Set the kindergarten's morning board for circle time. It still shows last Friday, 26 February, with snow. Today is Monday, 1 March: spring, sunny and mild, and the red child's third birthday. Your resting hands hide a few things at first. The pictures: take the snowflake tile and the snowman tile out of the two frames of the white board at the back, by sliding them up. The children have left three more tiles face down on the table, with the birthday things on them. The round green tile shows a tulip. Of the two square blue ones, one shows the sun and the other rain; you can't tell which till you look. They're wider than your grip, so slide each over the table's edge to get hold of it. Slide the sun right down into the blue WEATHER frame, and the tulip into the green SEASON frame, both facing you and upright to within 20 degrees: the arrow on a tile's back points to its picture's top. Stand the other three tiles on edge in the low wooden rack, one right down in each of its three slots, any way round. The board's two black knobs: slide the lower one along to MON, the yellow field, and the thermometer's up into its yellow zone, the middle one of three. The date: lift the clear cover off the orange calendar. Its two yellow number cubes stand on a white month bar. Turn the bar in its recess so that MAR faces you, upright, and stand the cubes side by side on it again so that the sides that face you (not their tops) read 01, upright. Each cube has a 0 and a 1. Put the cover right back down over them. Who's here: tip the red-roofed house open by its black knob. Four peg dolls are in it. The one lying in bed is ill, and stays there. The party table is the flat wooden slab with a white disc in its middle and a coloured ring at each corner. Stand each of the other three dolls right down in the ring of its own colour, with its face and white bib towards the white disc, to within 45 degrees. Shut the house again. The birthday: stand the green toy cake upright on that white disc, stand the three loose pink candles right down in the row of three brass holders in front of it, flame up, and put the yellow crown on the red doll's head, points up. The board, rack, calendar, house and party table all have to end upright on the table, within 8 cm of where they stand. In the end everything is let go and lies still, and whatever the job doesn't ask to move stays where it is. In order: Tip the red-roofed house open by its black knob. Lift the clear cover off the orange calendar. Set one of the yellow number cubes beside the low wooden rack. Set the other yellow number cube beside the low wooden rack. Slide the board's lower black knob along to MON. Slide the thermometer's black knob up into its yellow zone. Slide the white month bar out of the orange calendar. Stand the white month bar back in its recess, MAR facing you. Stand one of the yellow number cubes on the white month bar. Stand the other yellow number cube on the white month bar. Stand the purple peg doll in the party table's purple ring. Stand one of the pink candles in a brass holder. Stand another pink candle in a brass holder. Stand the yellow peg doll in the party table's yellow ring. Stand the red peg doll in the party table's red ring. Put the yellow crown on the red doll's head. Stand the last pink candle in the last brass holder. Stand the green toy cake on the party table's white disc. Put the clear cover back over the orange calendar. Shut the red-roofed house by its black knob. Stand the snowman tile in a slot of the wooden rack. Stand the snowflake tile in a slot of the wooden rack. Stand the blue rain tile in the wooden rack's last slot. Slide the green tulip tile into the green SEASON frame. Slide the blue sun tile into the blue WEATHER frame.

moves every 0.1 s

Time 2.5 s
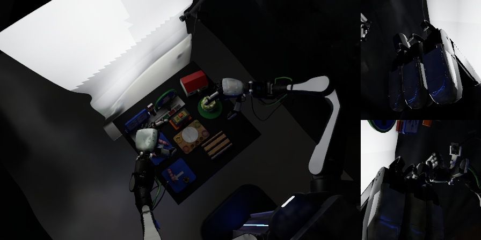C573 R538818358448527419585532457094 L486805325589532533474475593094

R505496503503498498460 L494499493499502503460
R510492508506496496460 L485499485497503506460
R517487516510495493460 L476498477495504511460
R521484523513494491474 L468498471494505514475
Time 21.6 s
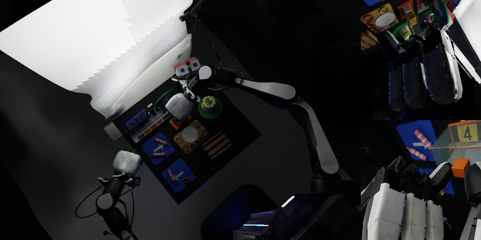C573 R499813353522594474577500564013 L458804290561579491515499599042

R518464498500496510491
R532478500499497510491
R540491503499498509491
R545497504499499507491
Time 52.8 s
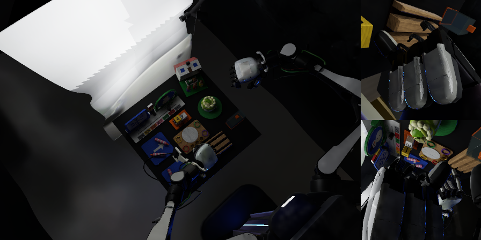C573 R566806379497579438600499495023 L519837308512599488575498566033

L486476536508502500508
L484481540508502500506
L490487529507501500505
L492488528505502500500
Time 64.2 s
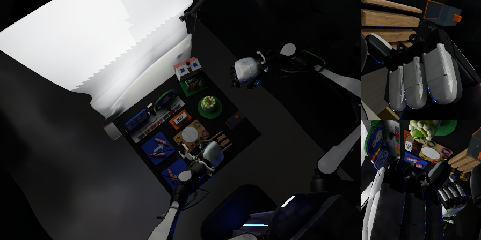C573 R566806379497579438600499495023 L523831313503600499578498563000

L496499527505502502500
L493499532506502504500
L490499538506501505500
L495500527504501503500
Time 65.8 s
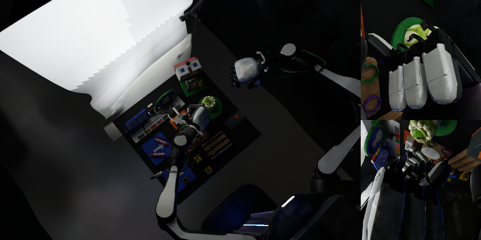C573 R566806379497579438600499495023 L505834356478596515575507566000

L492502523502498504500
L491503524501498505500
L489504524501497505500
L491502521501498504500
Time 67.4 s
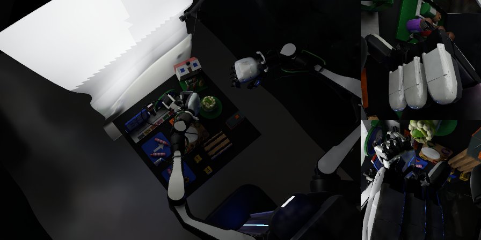C573 R566806379497579438600499495023 L495837371465592515568514572000

L502500501
hold
L502499501
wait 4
L500505500
L499510499
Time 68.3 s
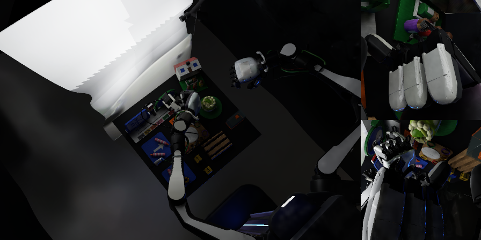C573 R566806379497579438600499495023 L495837372465592516569514572000

L498515499
L496519498
L492513494
L488506490
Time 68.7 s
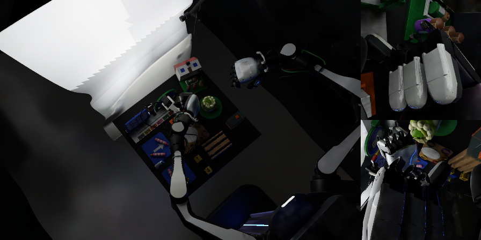C573 R566806379497579438600499495024 L495842371465592516569513571000

L481501485502496498500
L473500481504493496500
L467502475505493494500
L466502472506495493500
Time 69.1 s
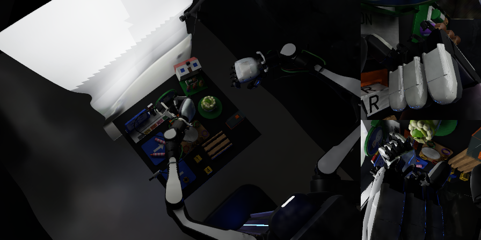C573 R566806379497579438600499495024 L489841366471593523567503574000

L464503469503496496500
L462503469500497499500
L461502470
L462502472499497501500
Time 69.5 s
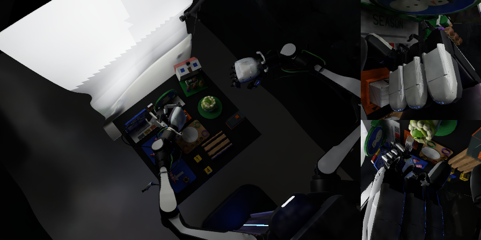C573 R566806379497579438600499495024 L479841357474593525566498575000

L468502478499497502500
L472502481498497502500
L475502483498498502500
L476501484
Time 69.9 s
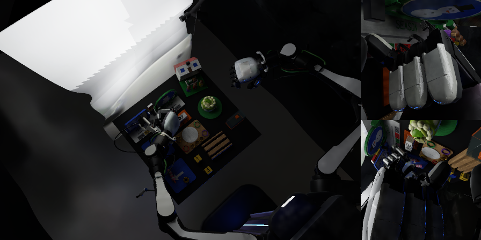C573 R566806379497579438600499495024 L473841352474593525566498575000

L477501485499498502500
L479502487499497502500
L483502490499497501500
L485502491
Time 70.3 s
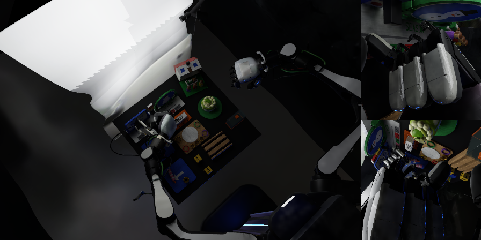C573 R566806379497579438600499495024 L469841350474594524566498575000

L485501491
L484501490499498502500
L483501489499498502500
L484502490
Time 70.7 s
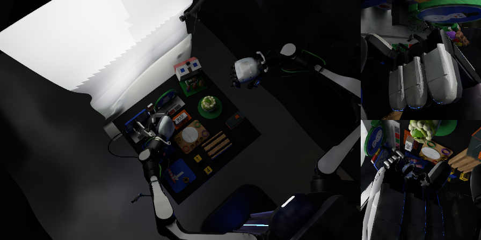C573 R566806379497579438600499495024 L467841348474594524566498575000

L487502492
L489502494499498502500
L490501495499498502500
L491501495
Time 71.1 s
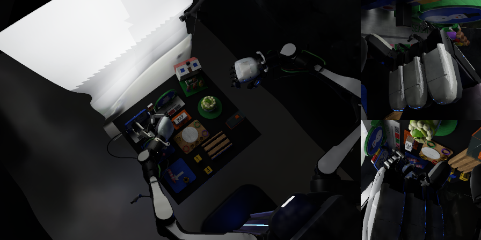C573 R566806379497579438600499495024 L467841347474593525566498575000

L491501495
L491501495
L493501496
L496501498
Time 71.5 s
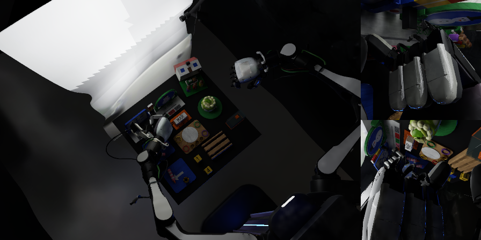C573 R566806379497579438600499495024 L465842346473593523565500576000

L498501499
hold
hold
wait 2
L503498502
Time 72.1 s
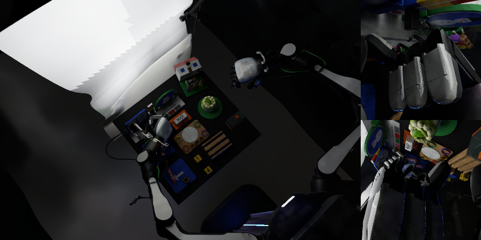C573 R566806379497579438600499495024 L464842346472593523564500577000

L506496504
L510488503
L513481500500501499500
L517480505497505499528
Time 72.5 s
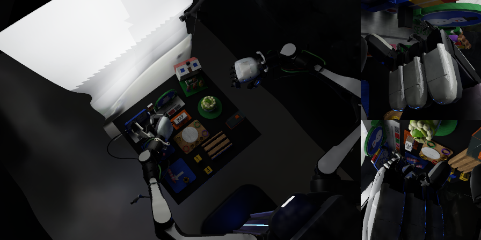C573 R566806379497579438600499495024 L466839345472594520564503577002

L519484510495508500528
L515487511497507501523
L514490512497506501514
L514494512495507501509
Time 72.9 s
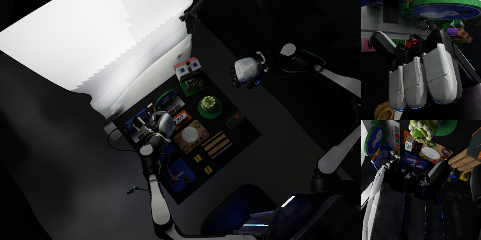C573 R566806379497579438600499495024 L468835347470595514568510573021

L515494514496507501507
L514494514497506500505
L512495511498505500505
L511496510497506500500
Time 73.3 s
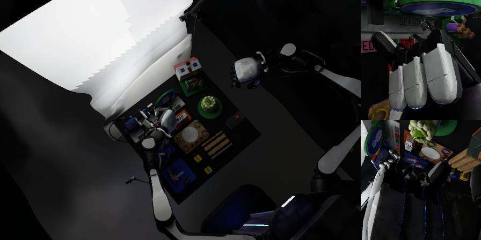C573 R566806379497579438600499495024 L470834350470595510571515568023

L512497509496506500500
L512496510497505500500
L512496509499504499500
L510497506500503499500
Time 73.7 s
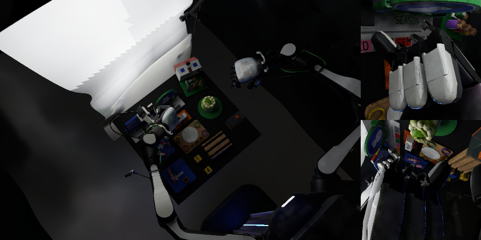C573 R566806379497579438600499495024 L471833352469595508574518565023

L508499503
L507499502
L507499502
L507499502
L506499502
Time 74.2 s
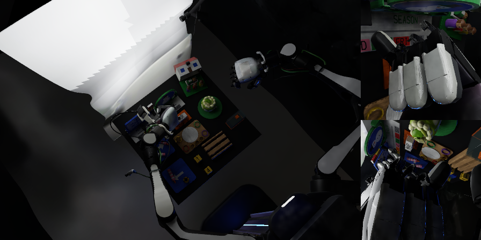C573 R566806379497579438600499495024 L472833352469595508574518565024

L504499502
L502500501
hold
hold
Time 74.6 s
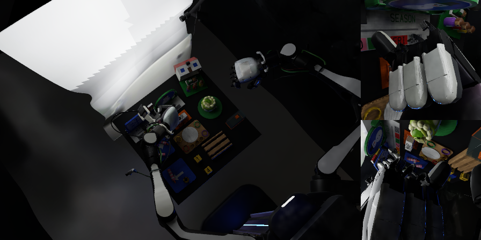C573 R566806379497579438600499495024 L473833353470595509575518564024

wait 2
L498504502
L496507505
L497505504
L497505504
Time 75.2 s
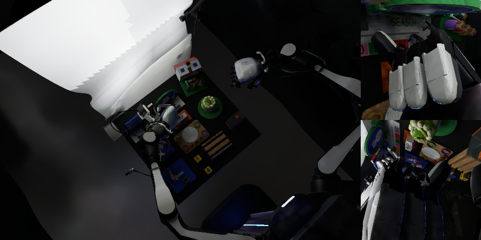C573 R566806379497579438600499495024 L472834354470595509575518564024

L497505505
L495505505
L496505505
L497504504
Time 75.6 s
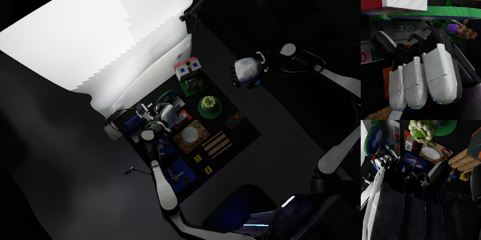C573 R566806379497579438600499495024 L470835356470595509575518564024

L498503503
L499503502
L499502501500500500475
L499502500500500500475
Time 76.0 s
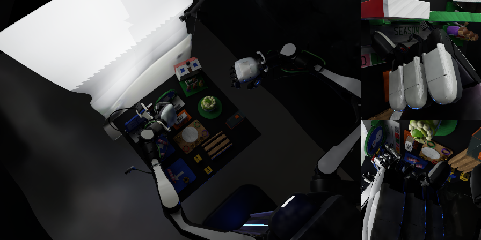C573 R566806379497579438600499495024 L470836357470595509575518564015

L499501500500500500487
L499501500500500500491
L499501500500500500491
L499501500500500500491
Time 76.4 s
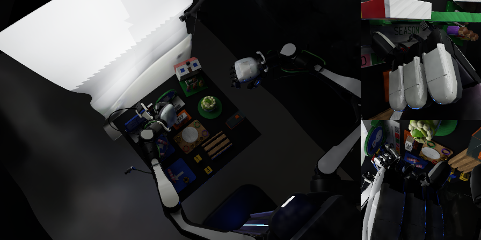C573 R566806379497579438600499495024 L470836357471595509575517564013

hold
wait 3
L497494500
L494488499500499501491
L495482499
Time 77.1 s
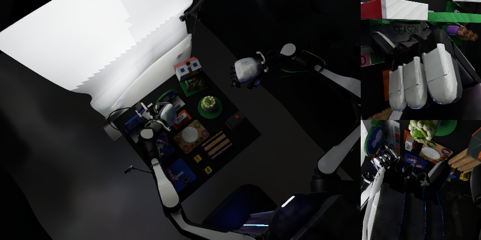C573 R566806379497579438600499495024 L470835357470595508575518564013

L497478500
L497481500
L497484500
L497490500
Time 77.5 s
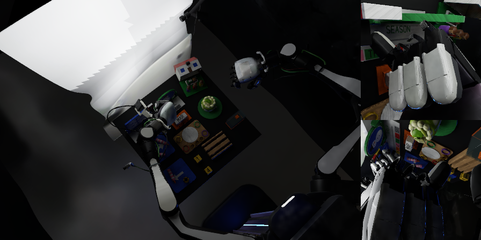C573 R566806379497579438600499495024 L470829357470595508575518564013

L497494499
L498496499
L498497500
L498498500
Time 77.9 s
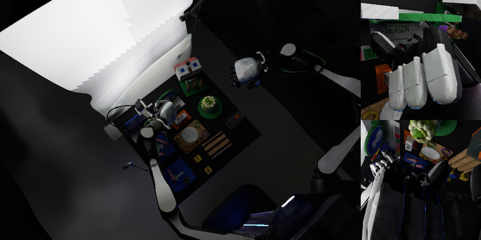C573 R566806379497579438600499495024 L470829357470595508575518564013

L497498500
L498498500
L499498500
hold
L498499500
L498499500
hold
L499500500500500500517
L499500500500500500517
L499500500500500500513
L501502499500500500508
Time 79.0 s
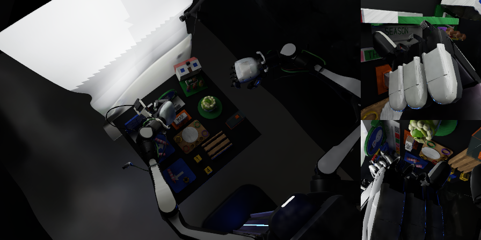C573 R566806379497579438600499495024 L469828357470595509575518564020

L502502499500500499506
L502501499499500500505
L502501499
L502501500
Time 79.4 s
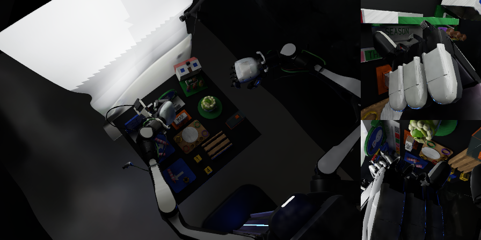C573 R566806379497579438600499495024 L469828357469595509575518564021

L505497496
L508494491
L521496491502501497500
L531501493503501495500
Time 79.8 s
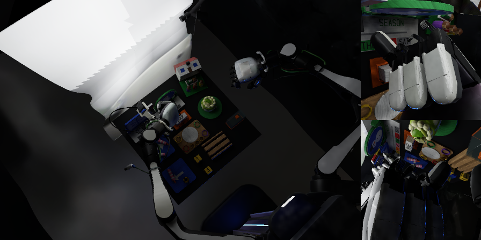C573 R566806379497579438600499495024 L474826355472595510575515565021

L527503495502501496500
L529508497501502496540
L531509501501501495540
L523508500500501496540
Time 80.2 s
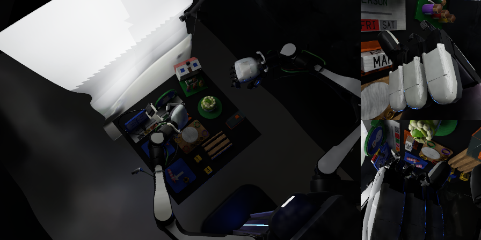C573 R566806379497579438600499495024 L484829354478597512576509564049

L523507501501501496535
L523507503501501496525
L524508502501501496516
L518506502501501498510
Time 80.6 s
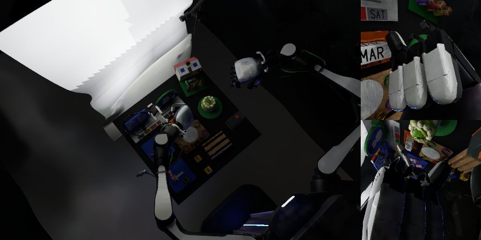C573 R566806379497579438600499495024 L490831354482597514577505564073

L517505500500501498507
L515505500500501497505
L514505499
L513504499499500498500
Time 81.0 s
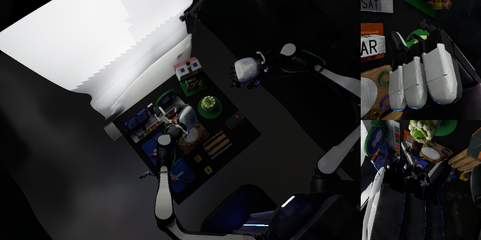C573 R566806379497579438600499495024 L494833354485598515577502564076

L512504500
L511503500500501498500
L512504500
L510503500
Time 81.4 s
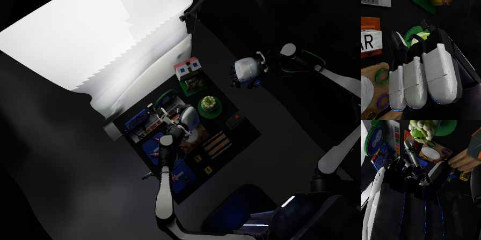C573 R566806379497579438600499495024 L497834354486598514577501564076

L509502500
L506501501
L504501501
L504500501
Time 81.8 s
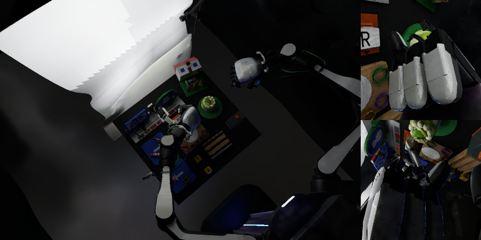C573 R566806379497579438600499495024 L498834354487598514577501564076

L503500500
L502500500
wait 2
L500505500
L499510500
L499509499
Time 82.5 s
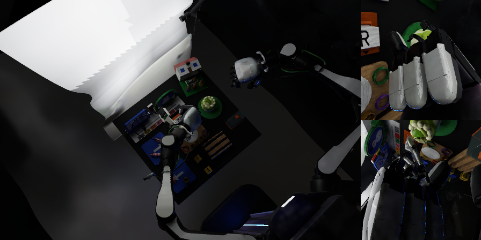C573 R566806379497579438600499495024 L499836354487598515577501563076

L498509499
L498508500
L499509500
L499509500
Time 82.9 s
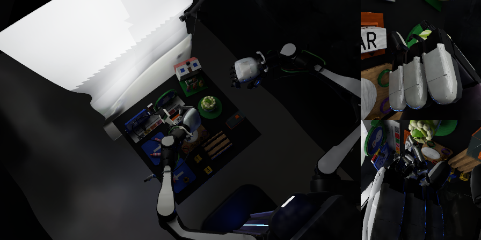C573 R566806379497579438600499495024 L499839354487598515577501563076

L499508500
L499506500
L498505500
L498503500500499499473
